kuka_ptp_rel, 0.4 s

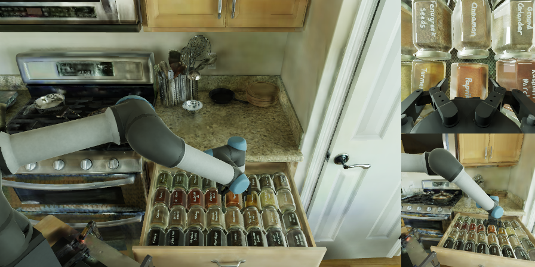R joints -211 2 42 -128 -101 120, 712 -333 -115, -19 -12 -97, -49 87 -1, 82. Camera -99 -640 917, 68 40 -61, 51 -86 0

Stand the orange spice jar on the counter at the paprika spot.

PTP_REL {A1 -0.01, A2 -0.01, A3 0.06, A4 -0.03, A5 0.00, A6 -0.01}
GRIP(81.8)
